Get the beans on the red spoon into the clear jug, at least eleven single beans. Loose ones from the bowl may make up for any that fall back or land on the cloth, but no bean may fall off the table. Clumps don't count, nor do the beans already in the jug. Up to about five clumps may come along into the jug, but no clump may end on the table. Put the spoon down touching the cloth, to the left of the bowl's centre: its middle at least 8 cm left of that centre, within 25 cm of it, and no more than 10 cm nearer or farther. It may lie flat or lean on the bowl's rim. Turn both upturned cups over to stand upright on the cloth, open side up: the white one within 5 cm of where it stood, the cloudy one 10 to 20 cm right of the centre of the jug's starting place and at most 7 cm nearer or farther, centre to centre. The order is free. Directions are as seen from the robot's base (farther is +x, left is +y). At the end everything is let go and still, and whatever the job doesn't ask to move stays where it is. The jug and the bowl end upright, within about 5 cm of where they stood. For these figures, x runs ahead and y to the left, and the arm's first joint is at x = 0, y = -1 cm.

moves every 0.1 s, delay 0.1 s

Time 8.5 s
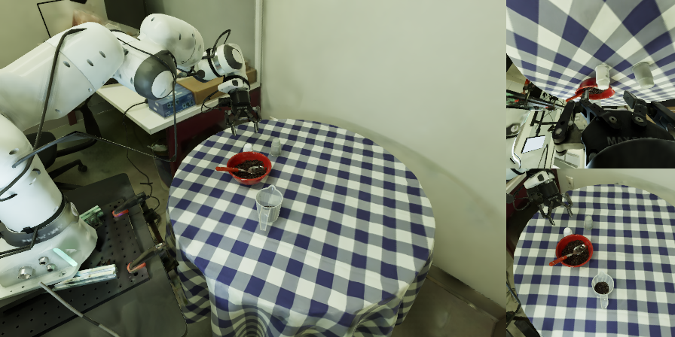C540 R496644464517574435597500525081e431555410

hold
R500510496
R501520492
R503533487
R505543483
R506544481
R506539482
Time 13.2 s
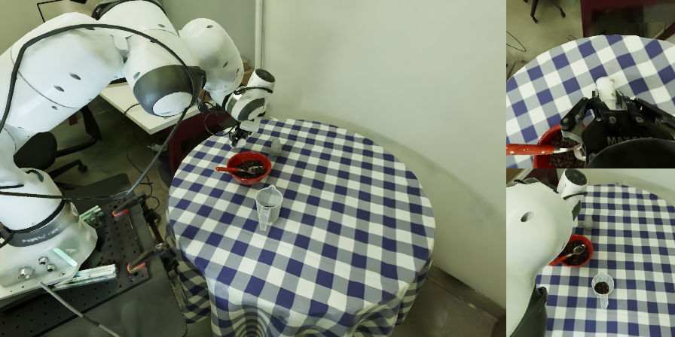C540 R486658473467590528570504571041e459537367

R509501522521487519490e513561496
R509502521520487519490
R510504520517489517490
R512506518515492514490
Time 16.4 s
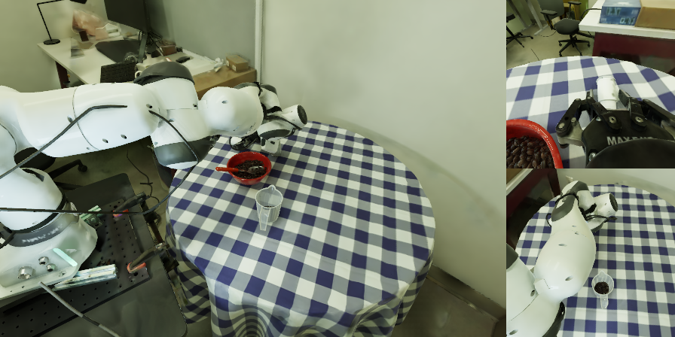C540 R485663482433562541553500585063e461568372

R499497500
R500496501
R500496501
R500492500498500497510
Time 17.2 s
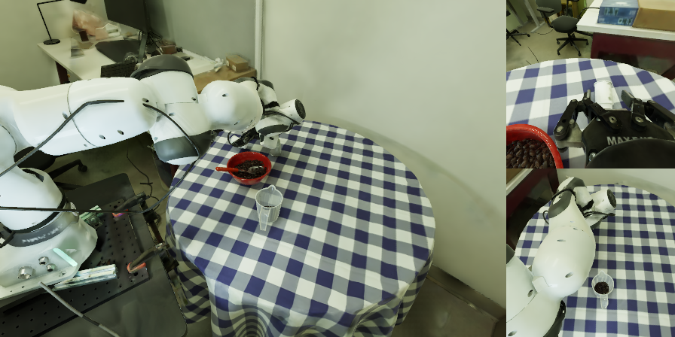C540 R486659484438567541554499584079e462561371

R500493491483498476500
R500496489481498474500
R501497490481498474500e479443524
R502497491482499473500
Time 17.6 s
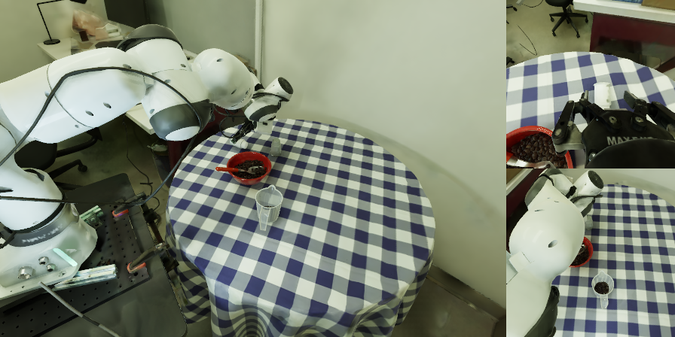C540 R486658484452582531554499584083e460549373

R503496493482499473500
R504494494483499473500
R504494495483498473500
R504494496484498474500
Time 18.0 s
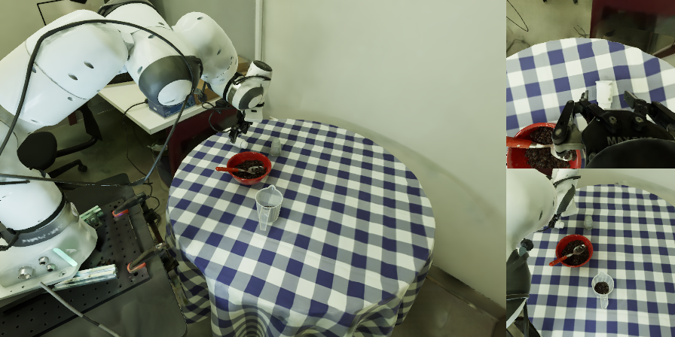C540 R486658482477596514554501584083e452536382

R503494498484498474500
R502494500485498474500
R502494502485498474500
R501495503485498474500
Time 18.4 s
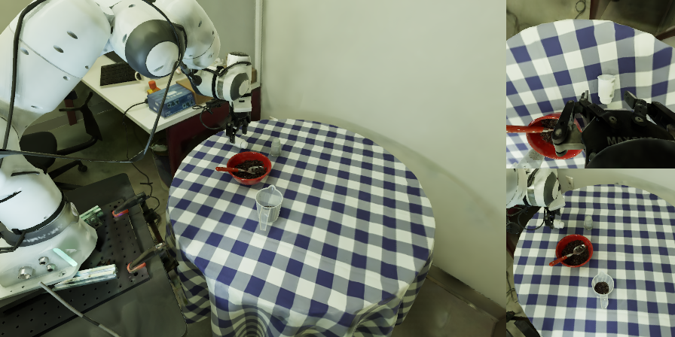C540 R487658480498600500554501584083e444530389

R501495504485498474500
R500496503484498474500
R500496504484498475500
R501496506484498475500
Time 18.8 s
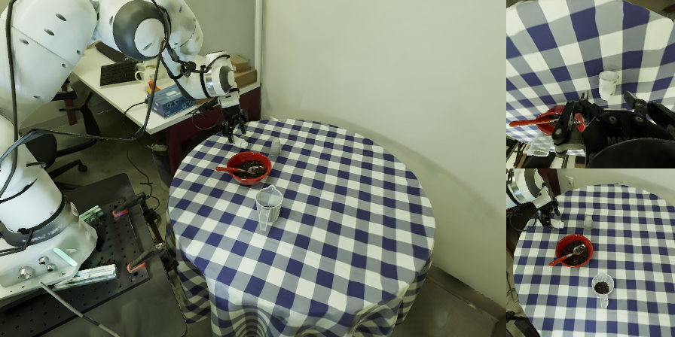C540 R488658479522597485555501584083e434528399

R502496508484497474500
R503498511485497474500
R502503513485497474500
R502507515485497474500e462542537
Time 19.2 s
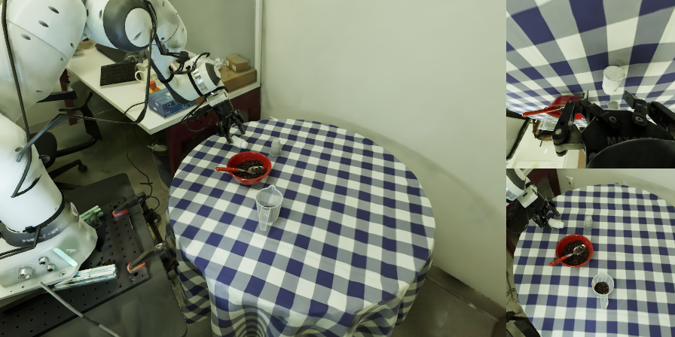C540 R488656476543585471555501583083e425529407

R502510517485497474500e463550537
R501513518486496477489
R500514520488496480489
R501514520491496483490
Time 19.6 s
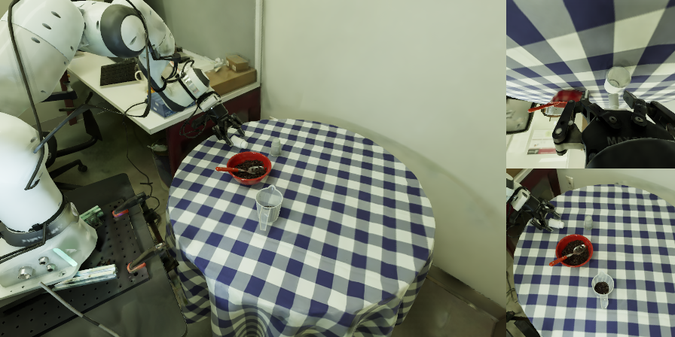C540 R489658475560569459556501583076e416537415

R501513519494496488495
R501512519496496491495
R499511518497496494495
R498507517497496495500
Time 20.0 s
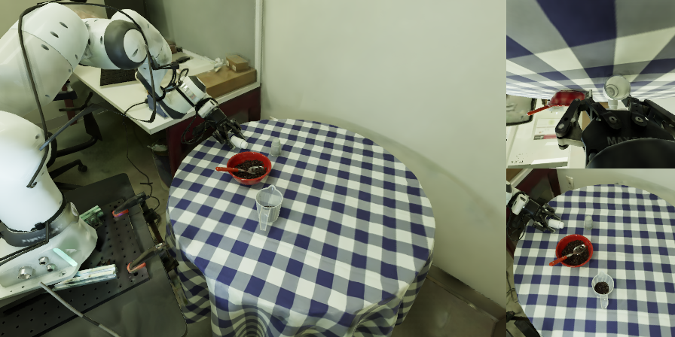C540 R490662476566560456555500583066e413546418

R496505517498496496500
R494503516498496496500
R494502516498496497500
R493502515498496497500
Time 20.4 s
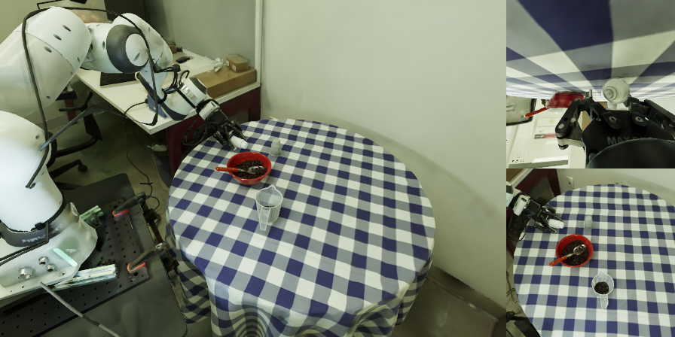C540 R491663476567560456556500583066e412548419

R493502515498496497500
R493503513498497497500
R495502510499498498500
R498501507
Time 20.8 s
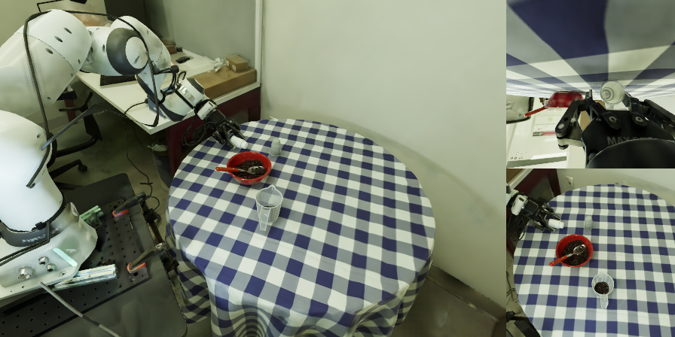C540 R489663479570557456553500585066e411550420

R501500503
R503499500
R502499499
R501500498
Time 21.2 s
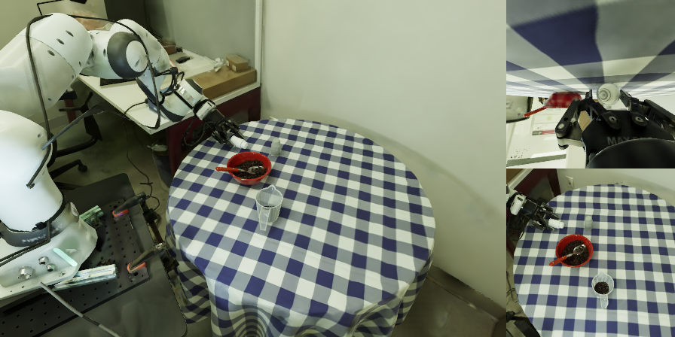C540 R489663480571556457553499585066e410552420

R500500498
R499501498
R498500499
hold
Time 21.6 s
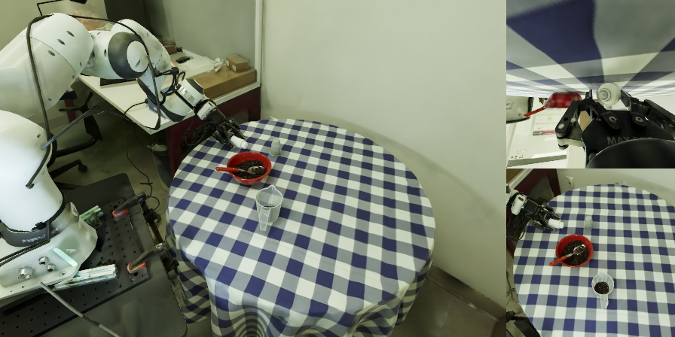C540 R489663480570557457553499585066e411552420

hold
hold
hold
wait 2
R500499499499500501460
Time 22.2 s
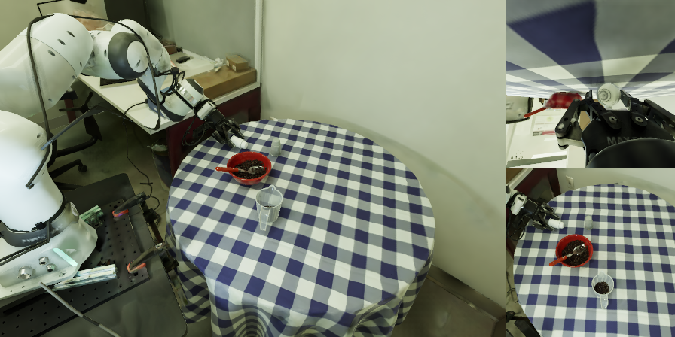C540 R489663480570557457553499585066e411552420

R500499499499500501460
R500499499500500501460
R499499499500500500460
R499499499500500500460
